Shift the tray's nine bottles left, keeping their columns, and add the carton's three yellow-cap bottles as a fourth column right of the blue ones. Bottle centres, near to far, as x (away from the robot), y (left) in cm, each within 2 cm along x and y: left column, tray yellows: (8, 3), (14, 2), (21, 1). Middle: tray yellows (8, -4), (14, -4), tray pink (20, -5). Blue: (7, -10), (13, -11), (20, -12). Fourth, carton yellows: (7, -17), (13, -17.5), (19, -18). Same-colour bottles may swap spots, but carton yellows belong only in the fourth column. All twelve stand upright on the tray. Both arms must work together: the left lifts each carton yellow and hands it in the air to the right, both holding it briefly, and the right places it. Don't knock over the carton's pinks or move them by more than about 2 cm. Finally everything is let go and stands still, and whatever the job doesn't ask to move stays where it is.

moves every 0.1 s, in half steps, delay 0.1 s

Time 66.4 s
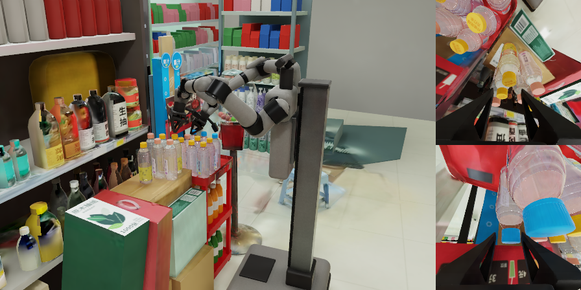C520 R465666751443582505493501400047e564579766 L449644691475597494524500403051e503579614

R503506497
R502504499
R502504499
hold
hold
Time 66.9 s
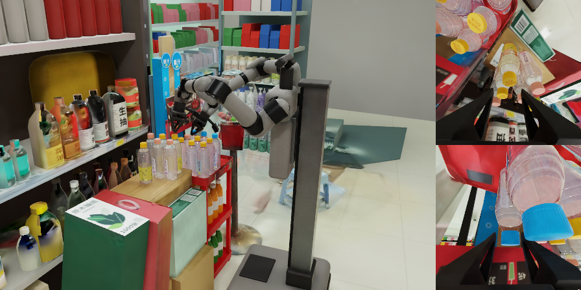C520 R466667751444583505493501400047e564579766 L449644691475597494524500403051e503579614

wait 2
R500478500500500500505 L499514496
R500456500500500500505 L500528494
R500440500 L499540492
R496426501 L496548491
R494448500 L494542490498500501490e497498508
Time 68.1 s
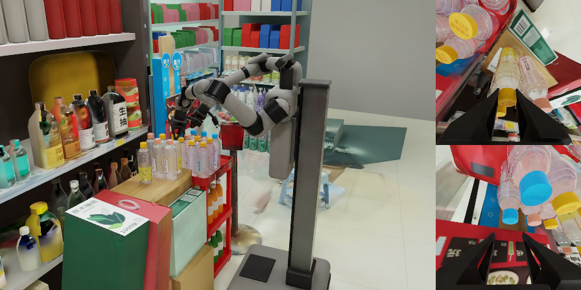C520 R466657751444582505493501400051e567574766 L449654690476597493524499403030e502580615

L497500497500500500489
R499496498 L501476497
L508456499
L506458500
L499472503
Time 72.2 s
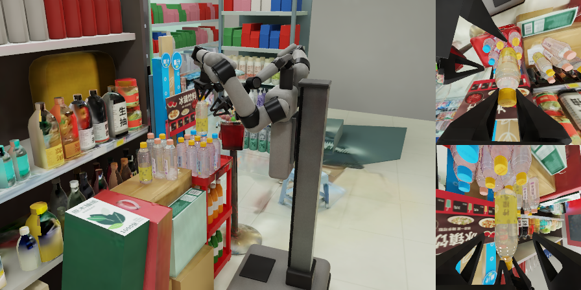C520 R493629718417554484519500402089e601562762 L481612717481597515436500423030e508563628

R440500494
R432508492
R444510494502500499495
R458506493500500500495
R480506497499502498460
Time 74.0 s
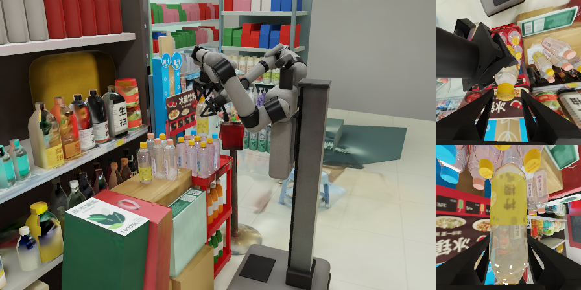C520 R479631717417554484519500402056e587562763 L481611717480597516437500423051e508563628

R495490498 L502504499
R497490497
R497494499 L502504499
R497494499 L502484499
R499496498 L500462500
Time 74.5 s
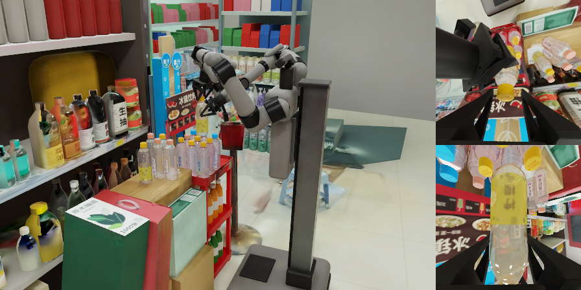C520 R479630717417554484519500402056e588562763 L481611717481597516436500423051e508562628

R503496525500502500490 L470450484499492503500
R506496554500508500490 L440454468499486503500
R512498596500518500490 L410504451498464501500
R517504625502528499490 L399546445500446500500
R522504639501534497490 L403580444500436500500e477546464
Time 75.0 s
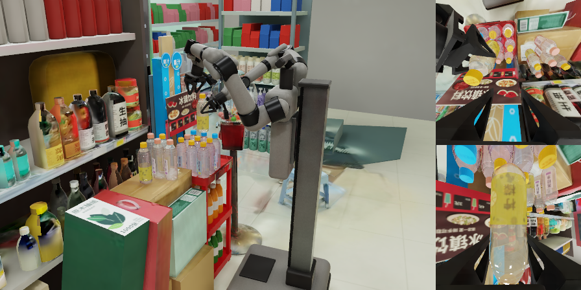C520 R480629732415553493508500400056e593562763 L466606710477596512455500411051e508562627

R521500640501538497490 L407592444497432499500e478548470
R519506636500538500490 L416598449499432498500
R520514632502536499490 L418600449497434499500
R512548601499528498490 L418602450499444498500
R503574574499524498490 L420606454500452500500
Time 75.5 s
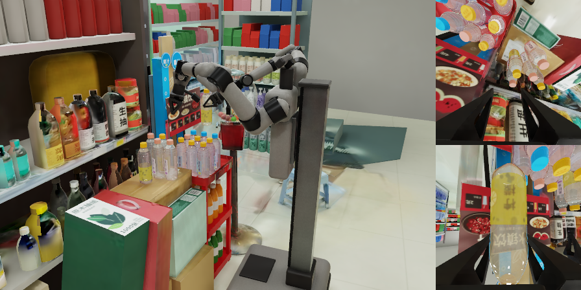C520 R483629763416551519479500402056e599565764 L443629696474597497511500401051e503571622

R492614533499514496490 L438588468500474500500
R486640508500504494490 L454566477498492501500e480542508
R483654496500500494490 L475532491e489526504
R483652494 L493512498
R474642495 L502502506
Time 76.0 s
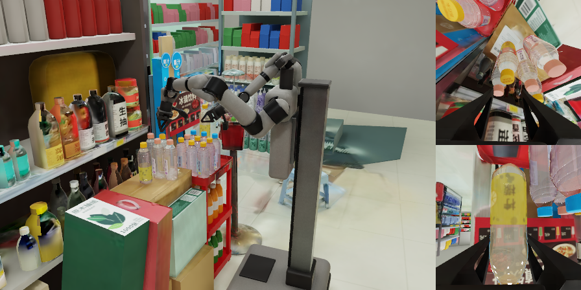C520 R479660769418553524471500404056e585576770 L433643690475597493524499403051e499579623

R470638495 L500500504
R469610493 L500500504
R475586491 L501500504
R486556491
R493538494
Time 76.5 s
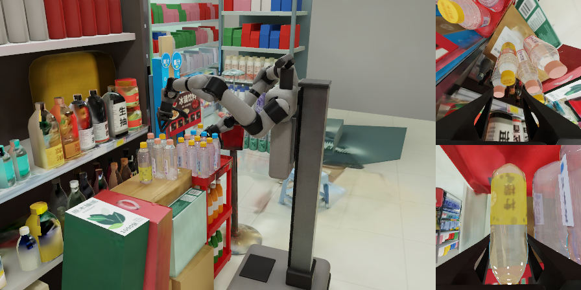C520 R473684769419554524471500404056e571591772 L433643691475597493524499403051e499579624

R497520493500498500518
R496508495500498500518
R500506494500496500514
R508514493
R509514494
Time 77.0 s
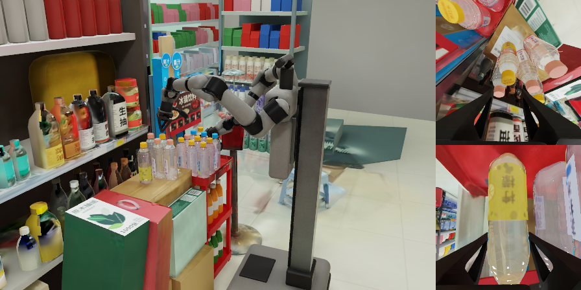C520 R472684769418552524471499404073e569594772 L433643691475597493524499403051e499579624

R510516494
R507512495
R507510495
R503506497
hold
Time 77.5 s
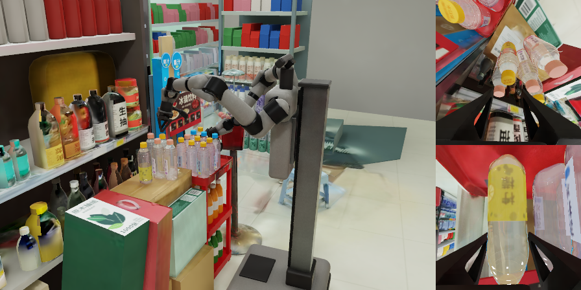C520 R472685769418552524472499404073e571593772 L433643691475597493524499403051e499579624

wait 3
R525472499 L500516500
R549446498 L502532499
R560404500 L504546499
R552372507 L505556496
R543368507503504503500 L500546496501498497490
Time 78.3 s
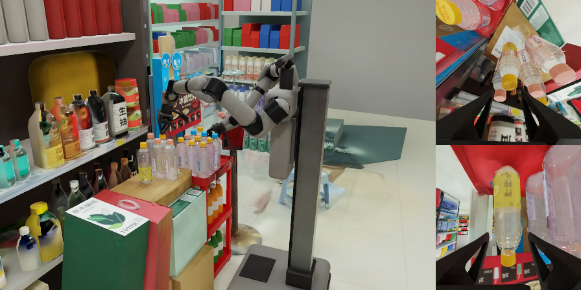C520 R483671766418554521475499403073e580583772 L433648692474596494522500402051e499580624

R539384506503504503500 L500536496501498497490
R524434506 L498524494499496498471
R508474503 L498514494497496499478
L500508496499498498488
R503502497 L500508494499498498489
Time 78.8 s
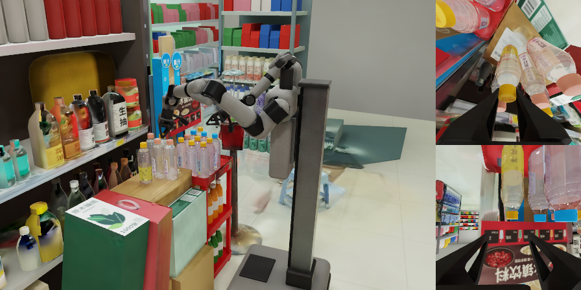C520 R488656768418551524473502404073e593572769 L433652692474597495522500402030e498582624

R503502497 L500508494499498498489
L500508494
L505484496
L511460496
L507462497
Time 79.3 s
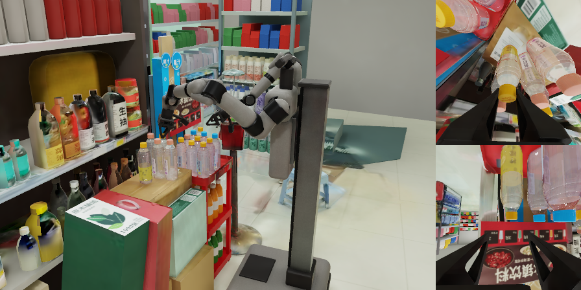C520 R488656767418552523473501404073e593572769 L434652691476597493523499403030e498582624

L500470500
L495478504
L497480503
L497480503
L497480503
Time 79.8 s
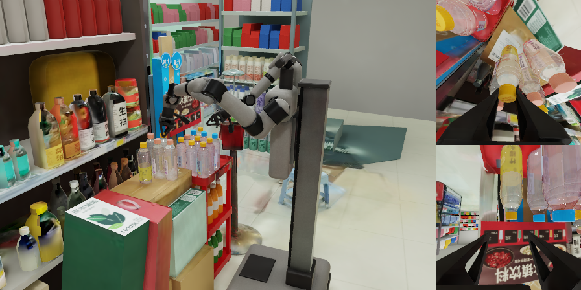C520 R488656767418552523473501404073e593572769 L435650691476597493523498403030e499581623

L497484503
L497490503
L498496501
hold
hold
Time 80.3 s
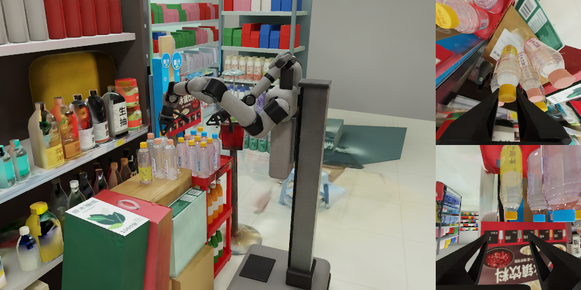C520 R488656767418552523473501404073e596571768 L435648691475597493523499403030e500580622

R510476492 L511476500
R519450484 L520452501500504500490
R528410474501500502518 L540418504501518502490
R533380470501498504518 L555402502501532502490
R529384443501484504510 L568394503501544502490
R521396423502472506500 L569394501503548501490
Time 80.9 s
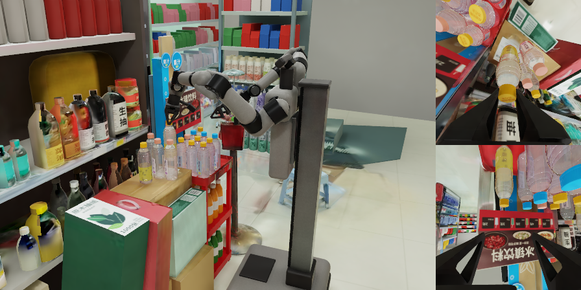C520 R496638758418554519478500403089e607566763 L446630692475597498502499400030e504574618

R503432392501462504500 L577404515501554502490
R488454376501458504500 L583414530501556502490
R479474371501458504500 L591442557500556500490
R479486369503460501500 L589462575500554500490
R480490394503470503500 L586488587499548498490
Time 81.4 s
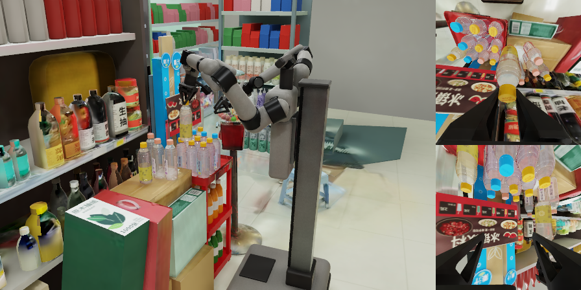C520 R496630729417554492509499400089e610562760 L467610701476596511455499411030e508567617

R484492416501480504500 L580502589499540498490
R490494459501490502500 L559508567499526498490
R492494486 L544508552499518498490
R494494500e496490491 L518506525499506498490
R496496501e496490491 L507502512
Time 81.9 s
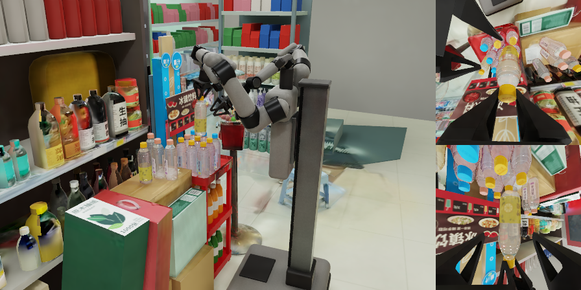C520 R494629717418554484519499402089e604561761 L481610716479597515436498423030e508563627

R496494501 L500502504
R494490502 L499504503
R497496503 L499504503
R497496503 L501504502
L501504502
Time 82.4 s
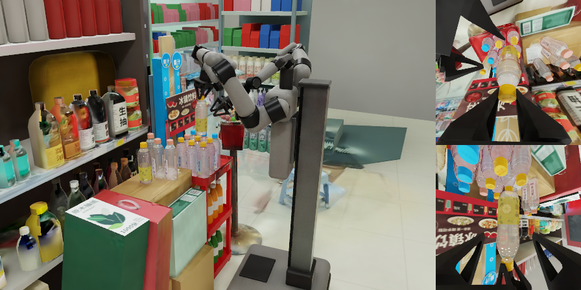C520 R494629718417554484519500402089e603560760 L481610716479597515436498423030e508563628

L500504500
hold
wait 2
R481504497
R460504492
R441502487
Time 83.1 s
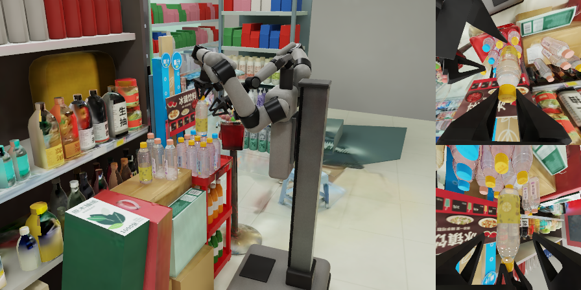C520 R490628717417553484520500402089e599560760 L481610716480597515436499423030e508563628

R434508485
R446510489499502498495
R460506490500502500495
R481506495500502500460
R491502499500502500462
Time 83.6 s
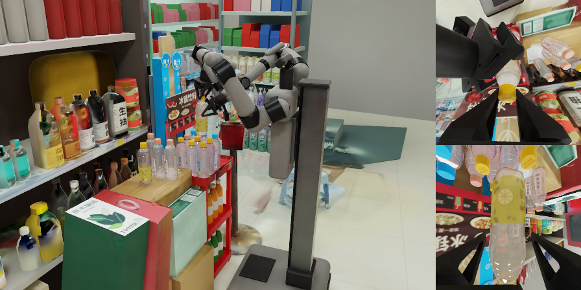C520 R479629715417553484520501402070e587560761 L481610716480597515436499423030e508563628

R498502501500502500476
R499502498500500500490
R499500498500500500491
R499500498500500500491
hold
hold
